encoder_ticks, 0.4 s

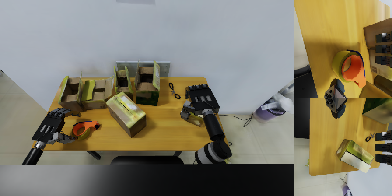R joints 80 -95 -97 -100 107 -28 -130, 421 -223 214, -14 -7 -99, -79 61 7, 114, tips -109 -42 144, -160 -172 130, -135 -194 129, -107 -211 122. L joints -74 -29 -19 91 92 -90 32, 365 431 83, 5 -21 -98, 90 44 -5, 114, tips -109 43 144, -160 174 131, -134 194 129, -107 213 121. Torso joints 27. Base. Head 0 54. Camera 42 2 860, 58 0 -81, 0 -100 0
2961,968,942,910,3269,1725,574,114,-109,-42,144,-160,-172,130,-135,-194,129,-107,-211,122,1208,1723,1827,3081,3098,1026,2407,114,-109,43,144,-160,174,131,-134,194,129,-107,213,121,27,0,0,2048,2048,2666

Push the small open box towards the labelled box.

2961,968,942,910,3269,1725,574,114,-109,-42,144,-160,-172,130,-135,-194,129,-107,-211,122,1209,1743,1832,3117,3092,1021,2423,114,-109,43,144,-160,174,131,-134,194,129,-107,213,121,27,0,0,2048,2048,2665
